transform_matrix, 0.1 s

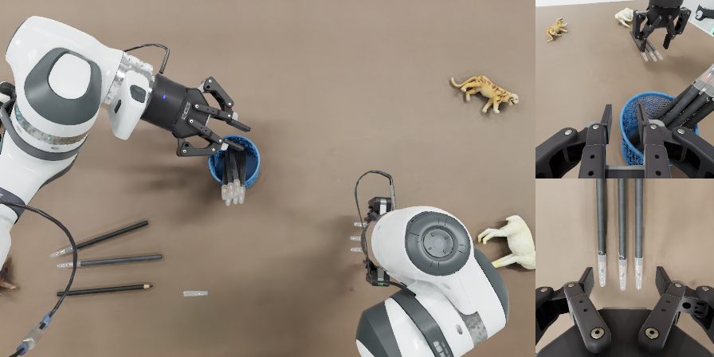R 429 -177 29, 0 -2 -100, -100 7 0, 72. L 602 53 111, -30 -83 -47, -95 32 3, 31. Camera 437 13 883, 12 -1 -99, -1 -100 1
right matrix: -0.070 -0.998 0.003 0.429 -0.997 0.070 -0.022 -0.177 0.021 -0.004 -1.000 0.029; gripper: 0.072
left matrix: -0.130 -0.946 -0.297 0.602 -0.452 0.324 -0.831 0.053 0.882 0.026 -0.470 0.111; gripper: 0.031

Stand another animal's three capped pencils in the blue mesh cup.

right matrix: -0.075 -0.997 0.004 0.433 -0.997 0.075 -0.005 -0.172 0.004 -0.005 -1.000 0.014
left matrix: -0.147 -0.945 -0.293 0.604 -0.447 0.328 -0.832 0.050 0.882 0.008 -0.471 0.104; gripper: 0.032
